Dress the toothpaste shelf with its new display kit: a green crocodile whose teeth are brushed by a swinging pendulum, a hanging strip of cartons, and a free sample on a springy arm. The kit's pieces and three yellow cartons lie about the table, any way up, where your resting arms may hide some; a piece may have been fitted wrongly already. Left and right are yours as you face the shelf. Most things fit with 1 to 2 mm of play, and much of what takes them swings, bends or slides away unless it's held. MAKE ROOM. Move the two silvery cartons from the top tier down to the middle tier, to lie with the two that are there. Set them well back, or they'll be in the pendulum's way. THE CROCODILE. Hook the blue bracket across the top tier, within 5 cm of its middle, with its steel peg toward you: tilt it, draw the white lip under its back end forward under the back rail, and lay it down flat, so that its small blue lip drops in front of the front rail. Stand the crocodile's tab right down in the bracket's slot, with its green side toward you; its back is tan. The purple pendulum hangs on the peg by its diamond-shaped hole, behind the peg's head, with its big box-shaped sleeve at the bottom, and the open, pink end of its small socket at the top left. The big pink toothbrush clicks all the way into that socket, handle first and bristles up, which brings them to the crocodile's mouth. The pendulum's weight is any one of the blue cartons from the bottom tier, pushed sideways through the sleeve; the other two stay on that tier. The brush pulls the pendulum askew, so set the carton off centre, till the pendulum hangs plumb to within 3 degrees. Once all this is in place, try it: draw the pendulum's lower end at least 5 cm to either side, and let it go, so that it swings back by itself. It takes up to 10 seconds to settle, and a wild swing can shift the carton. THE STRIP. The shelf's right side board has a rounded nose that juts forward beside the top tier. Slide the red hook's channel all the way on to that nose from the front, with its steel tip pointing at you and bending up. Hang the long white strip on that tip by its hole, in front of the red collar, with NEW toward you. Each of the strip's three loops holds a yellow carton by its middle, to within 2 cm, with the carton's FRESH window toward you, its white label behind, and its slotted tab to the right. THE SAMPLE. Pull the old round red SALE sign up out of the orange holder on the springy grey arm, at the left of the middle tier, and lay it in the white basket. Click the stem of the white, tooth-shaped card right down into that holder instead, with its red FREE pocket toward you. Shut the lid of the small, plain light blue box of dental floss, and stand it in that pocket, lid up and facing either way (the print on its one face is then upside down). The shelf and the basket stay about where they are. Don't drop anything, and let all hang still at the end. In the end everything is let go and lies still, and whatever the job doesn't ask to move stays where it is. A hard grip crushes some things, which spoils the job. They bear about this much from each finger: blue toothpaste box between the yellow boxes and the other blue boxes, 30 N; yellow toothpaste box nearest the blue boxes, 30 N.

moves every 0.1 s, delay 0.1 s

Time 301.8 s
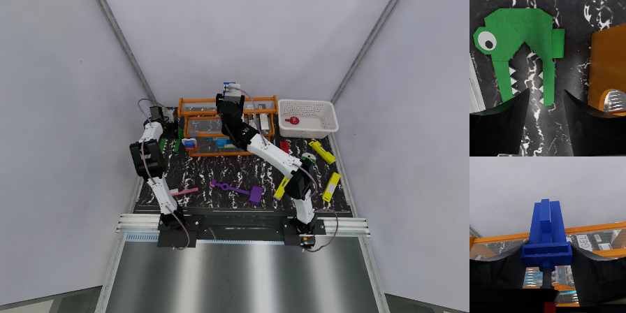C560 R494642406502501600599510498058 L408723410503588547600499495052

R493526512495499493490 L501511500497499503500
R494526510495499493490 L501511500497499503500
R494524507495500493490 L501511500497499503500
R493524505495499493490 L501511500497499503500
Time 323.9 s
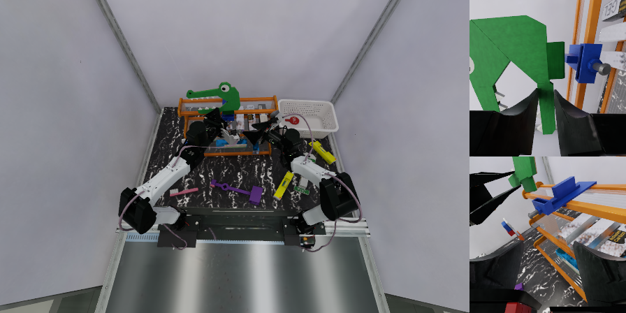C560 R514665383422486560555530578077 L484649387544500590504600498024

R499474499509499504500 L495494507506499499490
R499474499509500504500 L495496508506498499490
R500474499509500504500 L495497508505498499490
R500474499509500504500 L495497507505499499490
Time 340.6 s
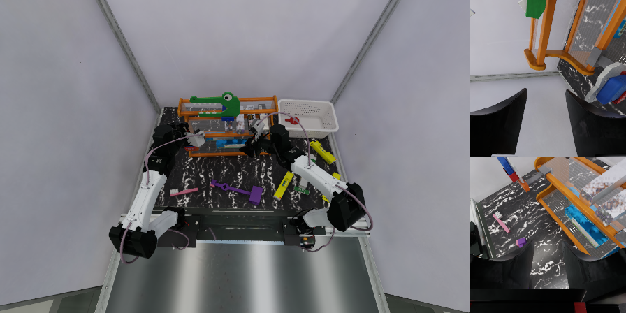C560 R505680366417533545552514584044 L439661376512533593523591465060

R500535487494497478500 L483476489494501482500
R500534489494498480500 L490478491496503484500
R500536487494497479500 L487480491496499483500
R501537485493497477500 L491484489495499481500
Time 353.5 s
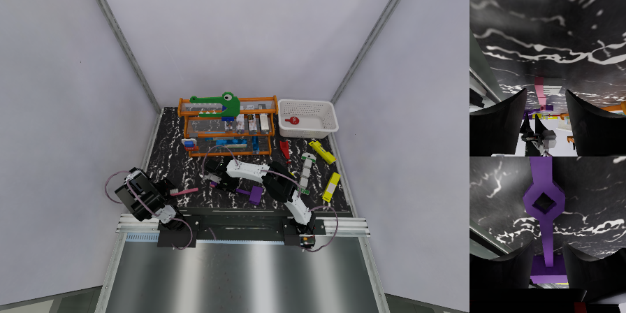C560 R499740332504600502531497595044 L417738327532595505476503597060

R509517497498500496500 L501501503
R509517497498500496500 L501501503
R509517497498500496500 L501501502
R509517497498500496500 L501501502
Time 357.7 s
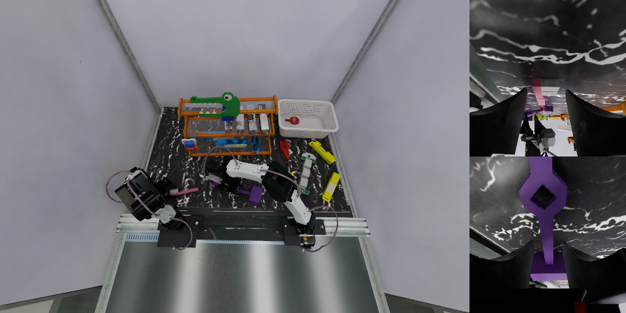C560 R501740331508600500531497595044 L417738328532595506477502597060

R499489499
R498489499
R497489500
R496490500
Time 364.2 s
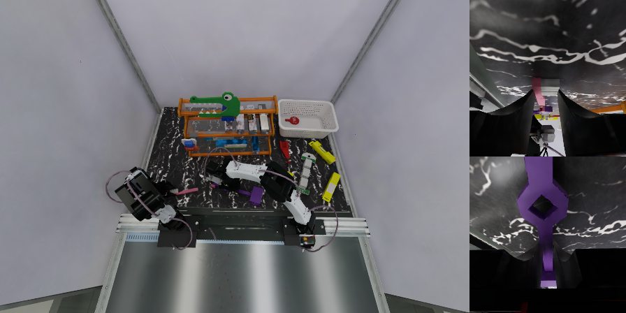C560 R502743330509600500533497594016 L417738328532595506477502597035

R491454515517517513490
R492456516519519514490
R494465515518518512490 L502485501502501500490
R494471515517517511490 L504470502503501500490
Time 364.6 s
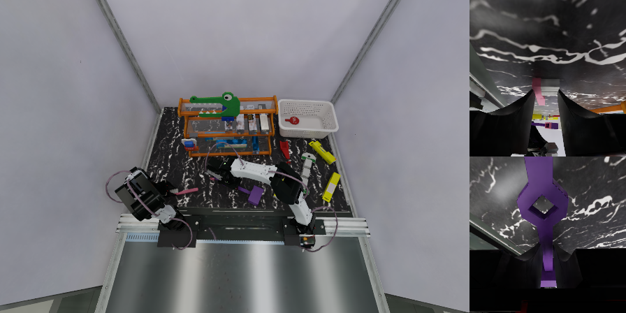C560 R501733333501599512545489588016 L417738328532595506477502597035

R494474515516516510490 L505457503505502500490
R494473516516516511490 L511451505509503500490
R494471517516516511490 L518451505511505498490
R494470517516516512490 L523454504512506497490
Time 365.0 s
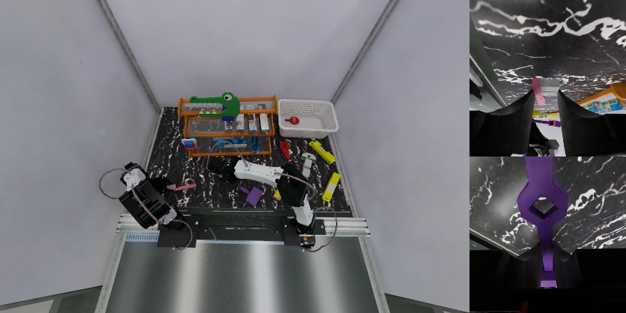C560 R501729336499597523557482580016 L416727331528595512478494597035

R493469518516516512490 L524454506513507496490
R494470518516516512490 L523453508514507497490
R494470518517515512490 L522453509515507497490
R494470518517516512490 L522453509516507498490
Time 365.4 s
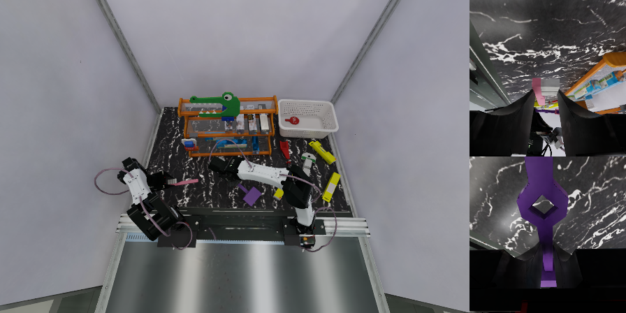C560 R500725339496594534568478570016 L421713333529593523483481597035

R495469518517516512490 L521453510516507498490
R494468519517516513490 L521454511516507498490
R495468520518516513490 L521455515517507498490
R495467520518516513490 L521456518518507498490
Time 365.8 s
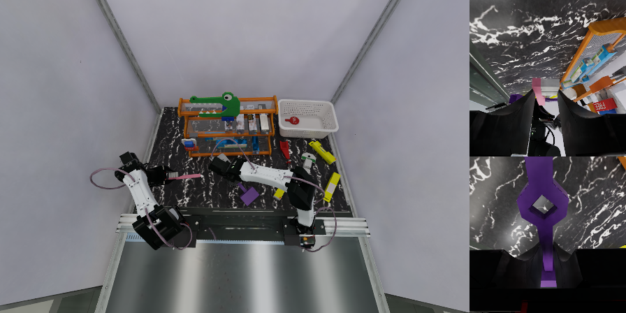C560 R499721341495590544577475559016 L426700336531589535490467594035

R495466519518516513490 L520459519518506498490
R495465519518516513490 L519459524518505498490
R496465519518517513490 L519460528519505498490
R497465519518517512490 L518461532520504499490
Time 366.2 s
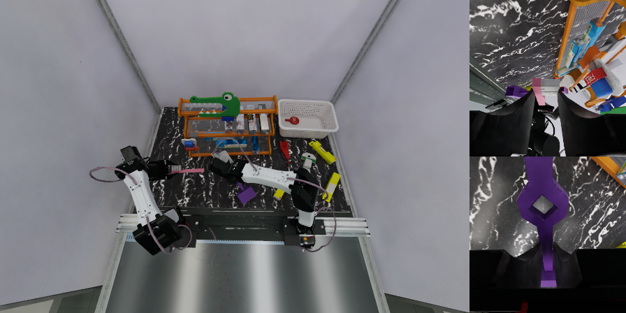C560 R499716344496584554585475546016 L432689340535583544496454589035

R497465519518517513490 L516461536522504500490
R497463520519517513490 L515459539523504500490
R496461520519516514490 L514457541524504500490
R496459520519517514490 L514455543525504500490
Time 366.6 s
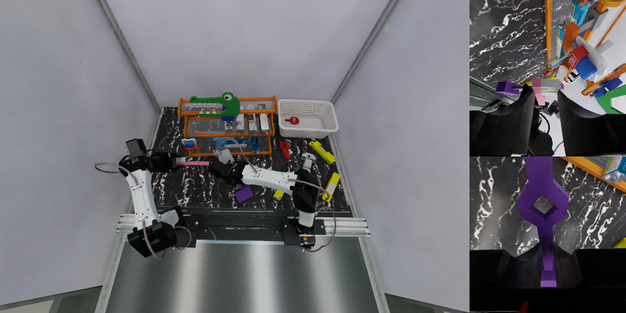C560 R499713347499577563591475533016 L438681347538576553501443582035

R496457521520517514490 L515455544525504500490
R496456521520517515490 L514456544524504500490
R495454521520517515490 L514453544525504500490
R495452521520517515490 L514451544526503501490
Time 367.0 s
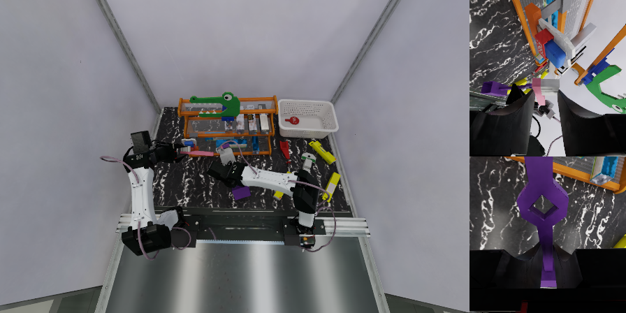C560 R499710349503570571595477519016 L444673356542567562505431572035

R495451521520517515490 L513451543526503501490
R497454520520518514490 L513451541526503501490
R499458519519517512490 L510454538525502502490
R500462518518516511490 L509457534523501502490
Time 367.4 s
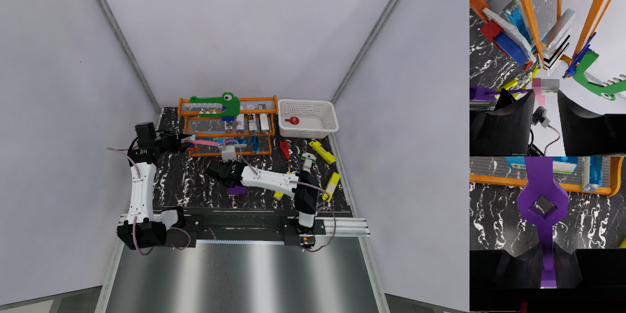C560 R498702352506561579599485504016 L450665365547556568508420560035

R500468516516514508490 L506463527520500502490
R501470517516515508490 L506468521517498502490
R501470517517515508490 L506474516514497502490
R501468517517515508490 L506477513512497501490
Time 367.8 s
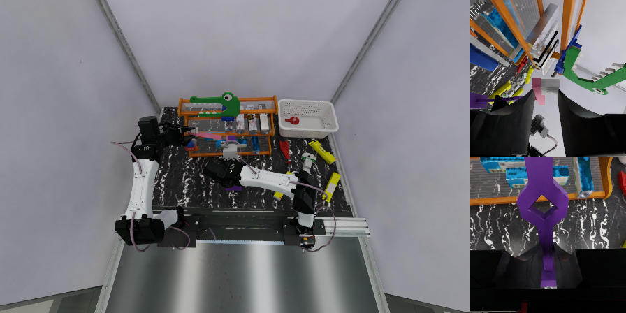C560 R498697354511554583599492493016 L454660370548549572509415552035

R502470515515512507490 L502478512511497501490
R502473512513509505490 L501479510511496501490
R503478510510507503490 L502480509511497501490
R502479509509505502490 L505480508511498501490
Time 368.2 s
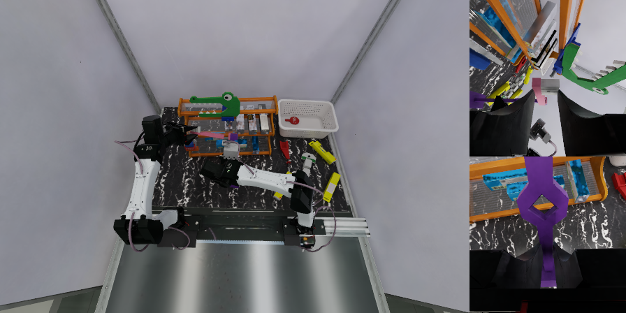C560 R498694356515549586599497484016 L456660371548549573509415551035

R501480509509504502490 L505480507511498501490
R501480509508504502490 L504481506511498501490
R501480509508504502490 L502481506511498501490
R501480509508503502490 L499481506511498501490
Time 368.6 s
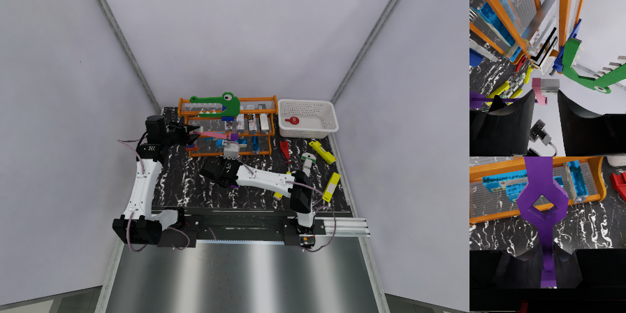C560 R498694356516549586598497483016 L459659371549549572510415551035

R501481509508503502490 L497481507510497501490
R501481509508503502490 L497481506510498501490
R501481509508503502490 L497481506510498500490
R501481509508503502490 L497481506510498500490
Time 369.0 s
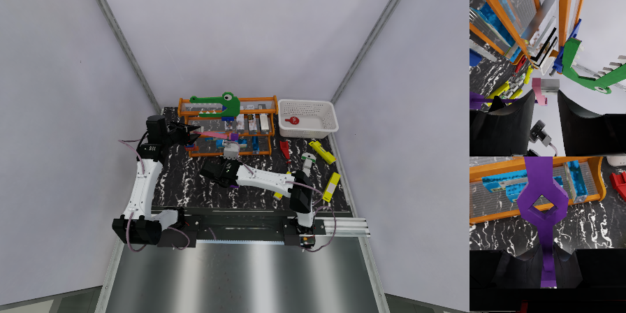C560 R498694356516549586598497483016 L459659371548549573510415551035

R501481509508503502490 L497481506510498500490
R501481509508503502490 L497481506510498501490
R500482509508503502490 L497481506511498501490
R500484507506502502490 L497481506510498501490
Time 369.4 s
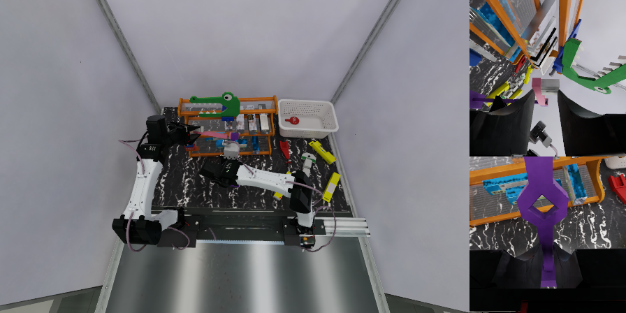C560 R498692357517547587598498482016 L459659371548549573510415551035

R500489505504502502490 L497481506510498500490
R500494504503501501490 L497481506510498500490
R500494503 L497481506510498501490
R500495503 L497481505511499501490
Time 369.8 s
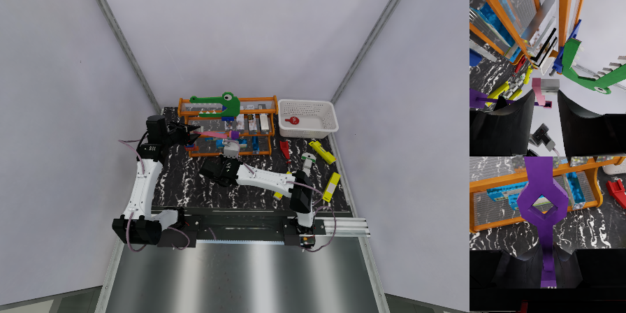C560 R498690358518544588598499481016 L459659371548549573509415551035

R500496503 L497481505511499501490
R500496502 L498481506510498500490
R500496502 L497481506510498500490
R500496502 L497481506510498500490
R500496502 L497481505511499501490
R500496502 L497481505511499501490
R500496502 L498481505511499501490
R500496502 L498481505510499501490
R500496502 L497481505510498501490
R500497502 L497481506511498500490
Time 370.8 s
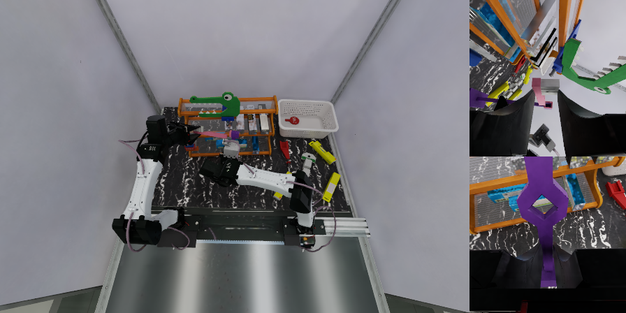C560 R498690358518543588598499481016 L459659371548549573509415551035

R500497501 L497481505511498501490
R500498501 L498481505510499501490
R500498501 L497481505510499501490
R500498501 L498481505510499500490
R501498501 L498481505510499500490
L498481505510499500490
R501498500 L498481505510499501490
L498481505510499501490
L498482505510499500490
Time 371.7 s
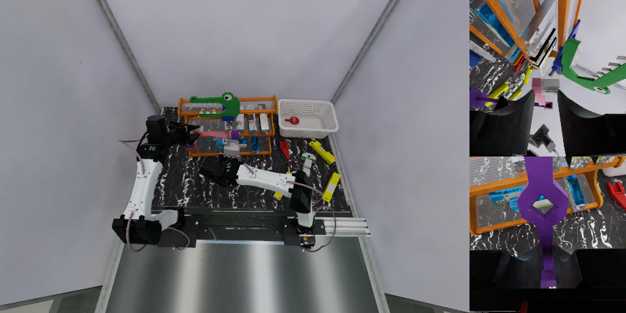C560 R498689358518542589598500480016 L459659371548549573509414551035

L498482505510499500490
L498482505510499501490
L498484504509499501490
L498485504508499501490
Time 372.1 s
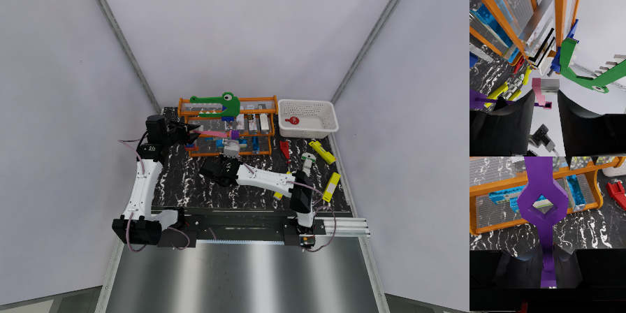C560 R498689358518542589598500480016 L459658372548548574509414550035

L498485504508499501490
L498485504508499500490
L498485504508499501490
L498485504508499501490
L498485504508499501490
L498485504508499500490
L498485504508499500490
L498486504508499500490
L498488503507499501490
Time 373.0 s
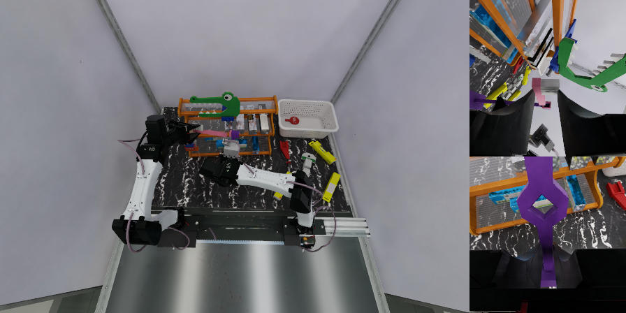C560 R498689358518542589598500480016 L459658372548546575509413548035

L498489503506499501490
L498490503505499501490
L498490503505499501490
L498490503505499500490
L498491503505499500490
L498490503505499501490
L498490503505499501490
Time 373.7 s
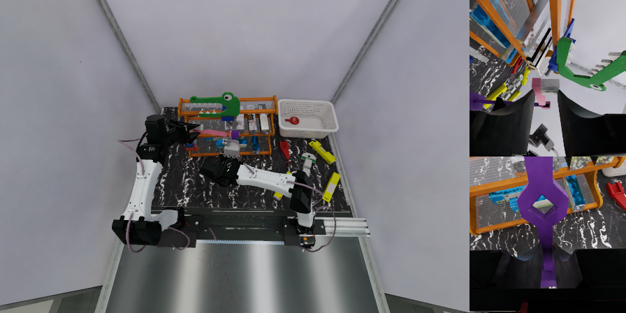C560 R498689358518542589598500480016 L459657372548546575509412547035

L498490503505499501490
L498490503505499501490
L498490503505499501490
L498490503505499500490
L498491502505499500490
L499493501504499500490
L499495501503499500490
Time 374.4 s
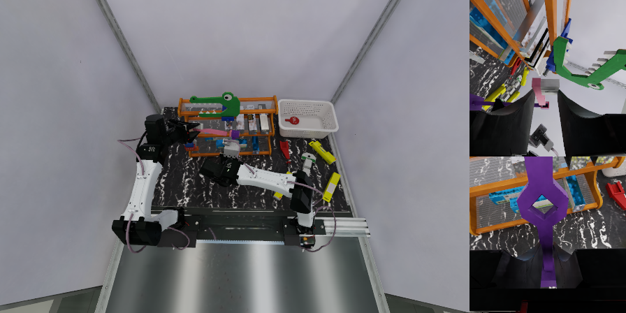C560 R498689358518542589598500480016 L459656372548544576509411545035

L499497501
hold
hold
hold
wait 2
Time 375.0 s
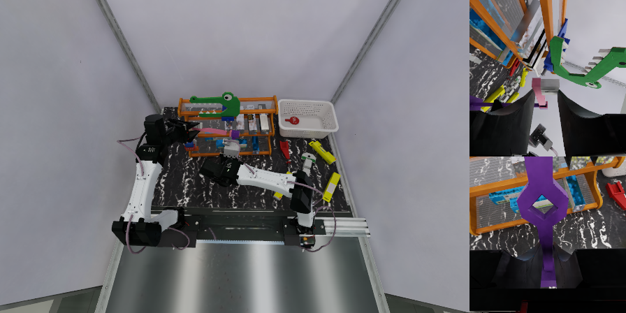C560 R498689358518542589598500480016 L459655372547542577509410544035

hold
hold
hold
hold
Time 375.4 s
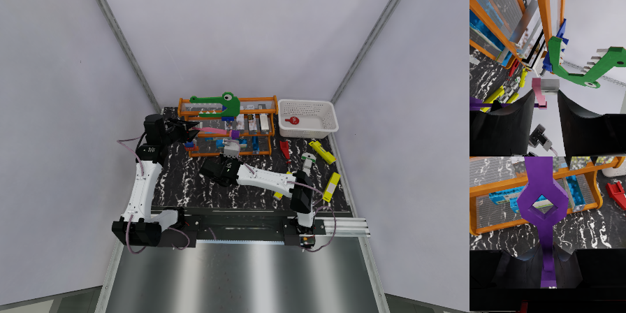C560 R498689358518542589598500480016 L459654372547542578509410543035

L500502500
L500503500
R497500501 L500503500
R495500502 L500503500
R493500503500500501490 L500503500
R491503504 L500503500
R493507503 L500503500
R494509502 L500503500
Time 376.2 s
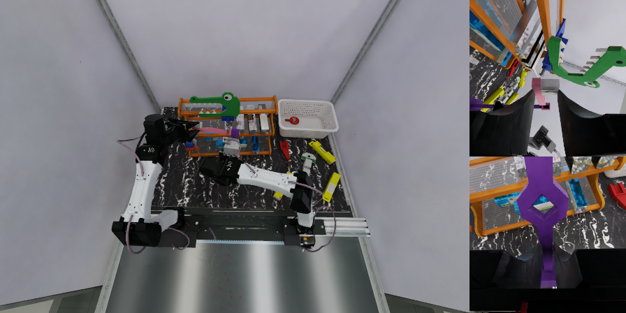C560 R497686359516542589598504480016 L459654372547541578509410542035

R495513501498500497490 L500503500
R496514501498500497490 L500503500
R497514501498500497490 L500503500
R498511500
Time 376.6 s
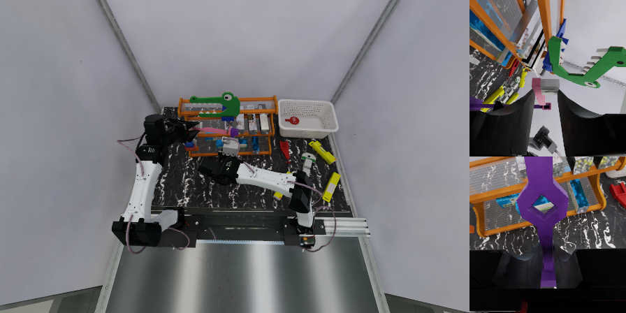C560 R496686359516542589598503480016 L459654372547542578509410543035

R498510500
R498510500
R498510500
R498510500
R498510500
R498510500
R498508500
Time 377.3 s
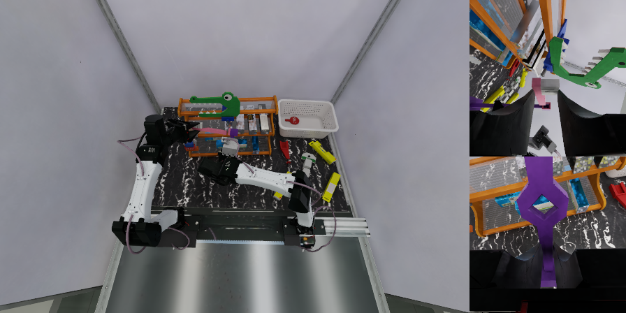C560 R496687359517542589598502480016 L459655372547542578509410543035

R499504499
R499502499
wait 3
R500503500
R501505500499500500490
R500504500
R500504500
R500504500
R501504500
R500504500
R501504500
R500504500
R500504500
R500504500
R500504500
R500504500
R500504500
R501504500
R501504500
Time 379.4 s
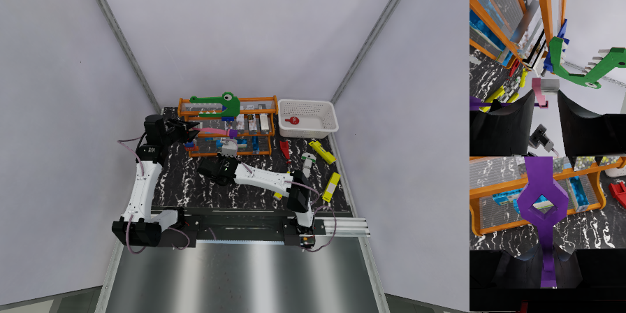C560 R496689359517542589598501480016 L459655372547542578509410543035

R501503500
R501503500
R501503500
R501503500
R501503500
R501503500
R501503500
R501503500
R501503500
R501502500
hold
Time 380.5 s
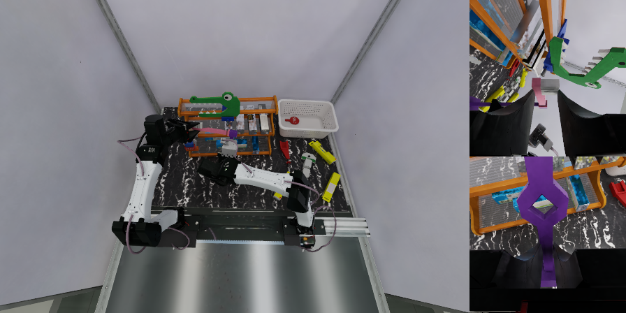C560 R496689359517543589598500481016 L459655372547542578509410543035

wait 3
R501499500500499497490
R502499500500497494490
R503499500499496491490
R504499500499496490490
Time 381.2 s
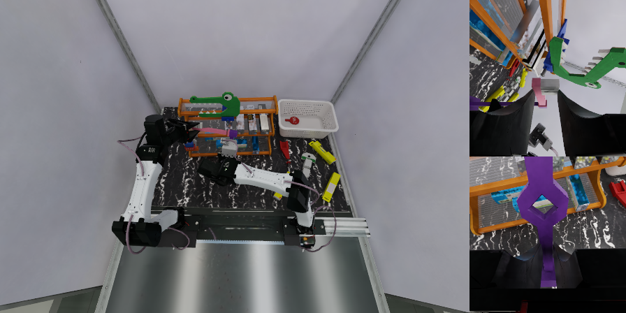C560 R496690359518543589598499481016 L459655372547542578509410543035

R504498500499496490490
R504498500499496489490
R504498500499495489490
R504498499499495489490
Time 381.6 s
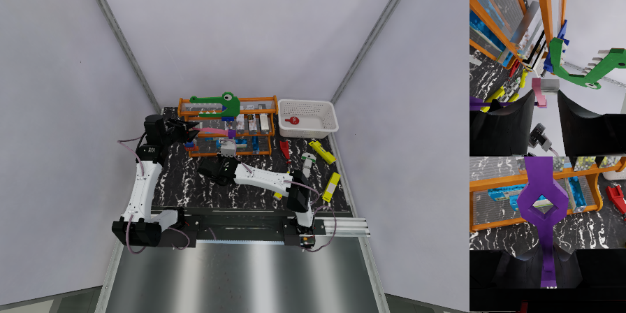C560 R496690359518543589598494483016 L458655373546542578509410543035

R503498499499496490490
R502498498500496492490
R501498498500497494490 L501498499
R501498498500497494490 L501498499
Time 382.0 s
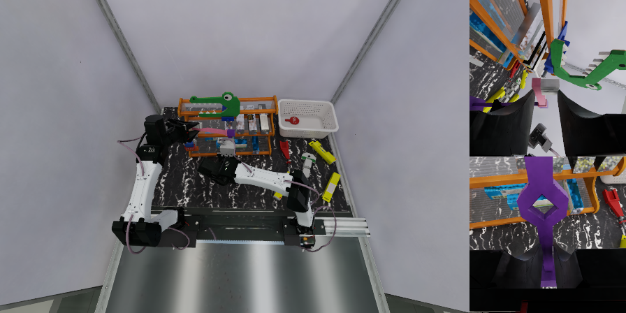C560 R497690360518543589598490485016 L458655373546543578509410543035

R501499498500498494490 L501498499
R501498498500498494490 L501498499
R501498498500497494490 L501498499
R502498498500498495490 L501498499
R501498498500498495490 L501498499
R501498498500498495490 L501498499
R501498498500498495490 L501498499
R501498498500498495490 L501498499
R501498498500498495490 L502498499
R501498498500498495490 L502498499
R502499498500498495490 L502498499
R501499499500498496490 L501498499
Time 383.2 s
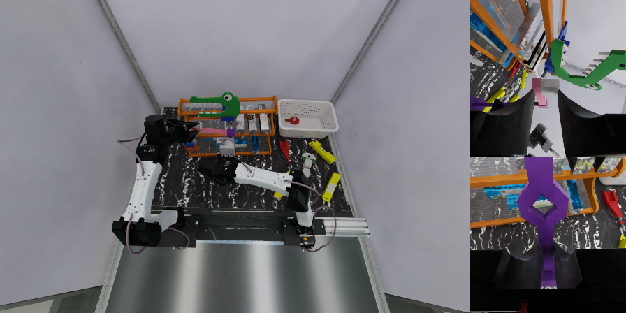C560 R497690360518542589598488485016 L458655373546543578509410544035

R501499499500499497490 L501498499
L501498499
L501498500
L501498500
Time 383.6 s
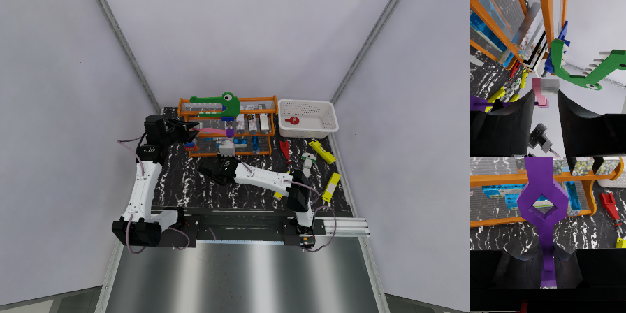C560 R498690360519542589598486486016 L458655373546543578509410544035

L501498500
L501498500
L501498500
L501498500
R498500499 L501498500
R498500499 L500498500
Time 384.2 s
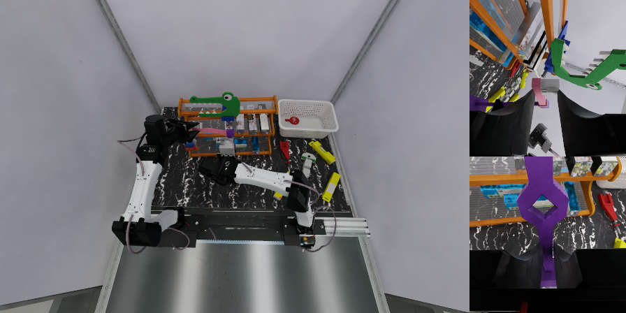C560 R498689360519541589598485486016 L458655373546543578509410544035

R498500499 L500498500
R497500499 L501498500
R497500499 L501498500
R497500499 L505498500
R497500499 L509497500501499500490
R496500499500501505490 L514497499
